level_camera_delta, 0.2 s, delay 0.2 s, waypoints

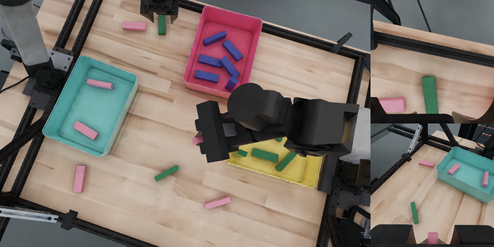R 37 527 51, -78 62 -13, -18 -2 98, 12. L -67 657 429, 5 96 26, 99 -2 -10, 56. Camera 710, 0 99 17, 100 0 0

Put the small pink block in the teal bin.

R439497548500514501488 L490528511502489503499
